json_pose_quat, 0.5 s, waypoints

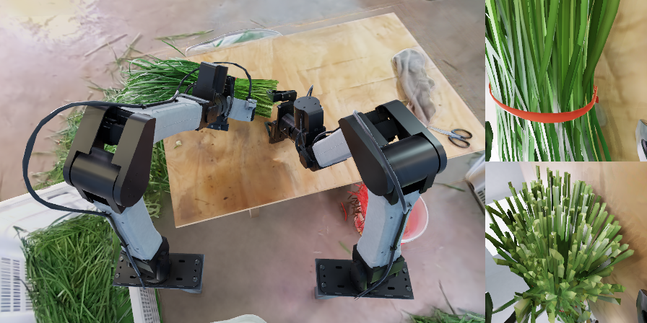R 435 -23 561, 78 53 -34, -42 4 -91, 98. L 453 107 571, 70 -11 -70, -68 15 -71, 98. Camera -87 3 1220, 47 6 -88, 4 -100 -4
{"right": {"position": [0.435, -0.023, 0.561], "rotation": [0.541, -0.662, 0.479, -0.199], "gripper": 0.098}, "left": {"position": [0.453, 0.107, 0.571], "rotation": [0.257, -0.584, 0.714, -0.289], "gripper": 0.098}}

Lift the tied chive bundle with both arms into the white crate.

{"right": {"position": [0.460, -0.014, 0.549], "rotation": [0.535, -0.670, 0.480, -0.187]}, "left": {"position": [0.482, 0.100, 0.565], "rotation": [0.270, -0.589, 0.700, -0.299]}}
